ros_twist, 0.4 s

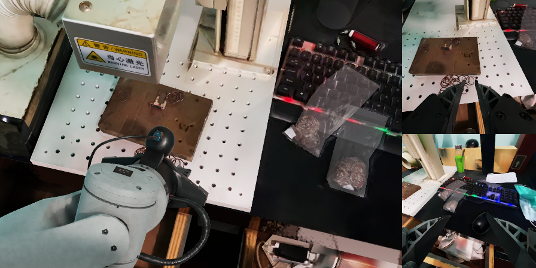R 355 -289 105, 77 25 -59, 28 -96 -5, 82. L 384 99 21, 57 -5 -82, -11 -99 -2, 26. Camera 107 -13 769, 41 9 -91, 23 -97 0

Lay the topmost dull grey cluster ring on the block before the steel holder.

right_twist: {linear: {x: 0.000, y: 0.000, z: 0.000}, angular: {x: 0.00, y: 0.00, z: 0.00}}
right_gripper: {position: 0.082}
left_twist: {linear: {x: 0.007, y: -0.002, z: -0.006}, angular: {x: 0.22, y: -0.04, z: -0.01}}
left_gripper: {position: 0.025}
